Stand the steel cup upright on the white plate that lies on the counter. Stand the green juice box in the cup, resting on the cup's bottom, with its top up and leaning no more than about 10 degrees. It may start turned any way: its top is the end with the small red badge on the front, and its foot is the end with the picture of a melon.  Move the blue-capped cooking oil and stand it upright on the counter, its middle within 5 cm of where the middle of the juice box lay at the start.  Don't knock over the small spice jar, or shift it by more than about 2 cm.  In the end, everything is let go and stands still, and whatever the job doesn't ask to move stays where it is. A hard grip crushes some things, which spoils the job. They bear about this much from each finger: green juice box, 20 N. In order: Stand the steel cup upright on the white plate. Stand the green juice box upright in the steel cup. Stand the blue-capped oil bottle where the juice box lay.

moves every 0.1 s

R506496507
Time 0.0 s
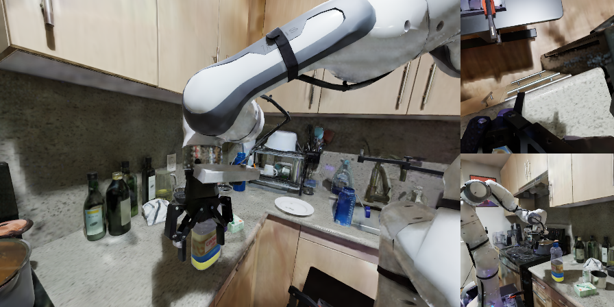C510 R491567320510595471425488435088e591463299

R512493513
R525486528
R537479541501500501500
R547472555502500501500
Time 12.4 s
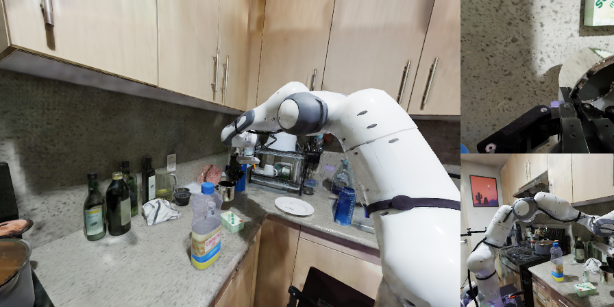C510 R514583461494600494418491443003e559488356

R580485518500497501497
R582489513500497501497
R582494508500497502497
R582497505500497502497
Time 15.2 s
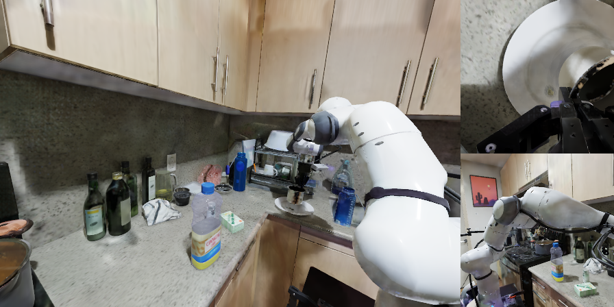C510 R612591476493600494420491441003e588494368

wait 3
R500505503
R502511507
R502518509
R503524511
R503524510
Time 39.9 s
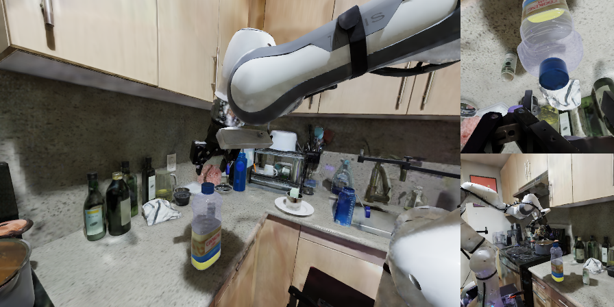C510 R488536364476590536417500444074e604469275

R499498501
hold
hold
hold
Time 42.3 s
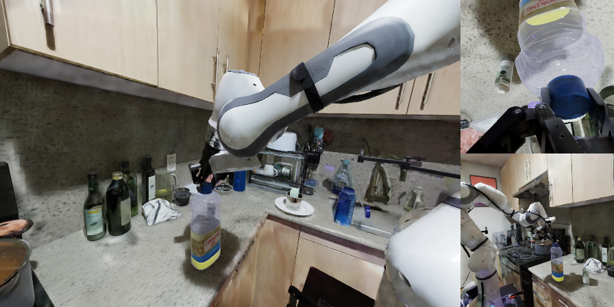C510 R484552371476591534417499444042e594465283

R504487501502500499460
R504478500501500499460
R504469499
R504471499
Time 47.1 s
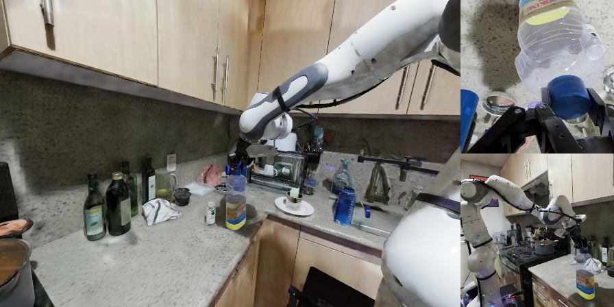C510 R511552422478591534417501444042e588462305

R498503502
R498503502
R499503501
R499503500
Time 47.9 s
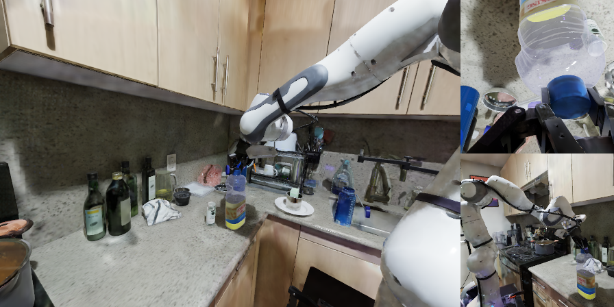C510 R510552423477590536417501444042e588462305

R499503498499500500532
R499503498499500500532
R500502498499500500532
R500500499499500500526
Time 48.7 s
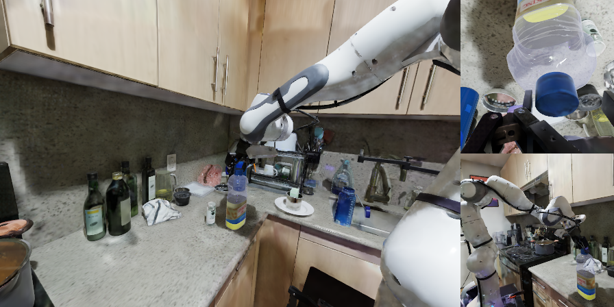C510 R510551422476590536417500445074e589463304

R510450485
R511446483
R511452484
R510459486
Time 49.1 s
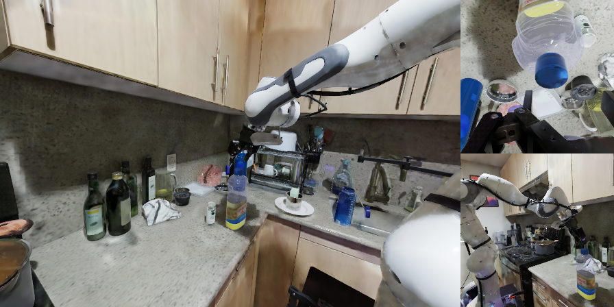C510 R512538419476590536417500444073e593463297

R508473490
R505483493
R503490496
R503493497
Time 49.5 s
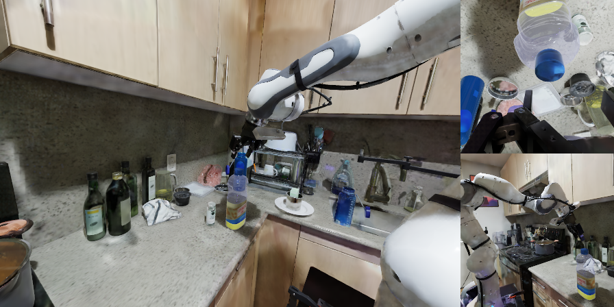C510 R513534417476590537417500444073e595463294

R503493498
R503493498
R502493499
R502494499
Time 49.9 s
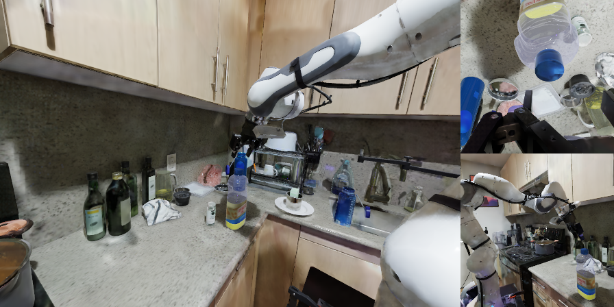C510 R514533417476590536417500444073e595463294

R502497500
R501499500
hold
hold
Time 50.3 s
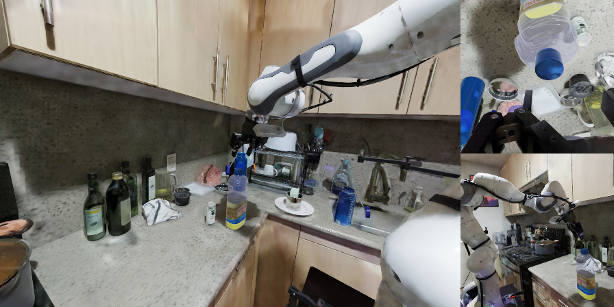C510 R514532417476590535417500444073e595463294

hold
hold
hold
hold
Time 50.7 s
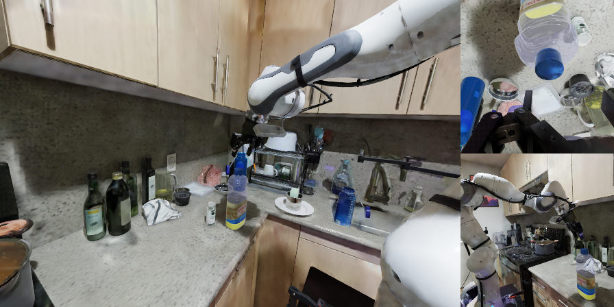C510 R514532417476590535417500445073e595463294

hold
hold
hold
hold
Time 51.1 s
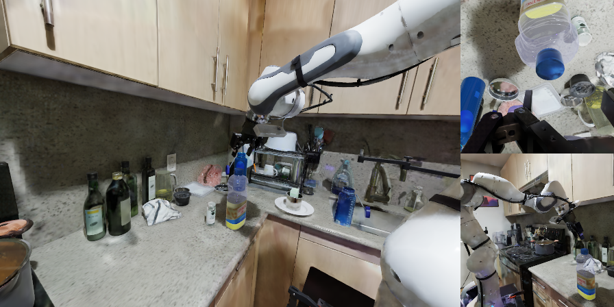C510 R514532417476590535417500445073e595463294

hold
hold
hold
hold
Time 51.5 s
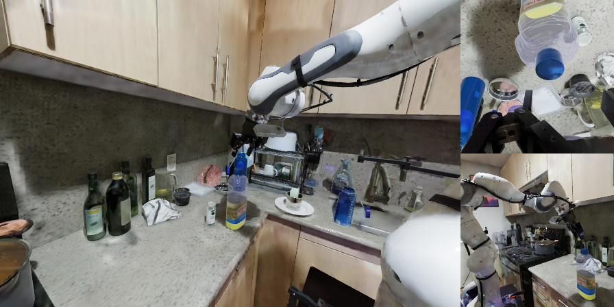C510 R514532417476590536417500445073e595463294

done
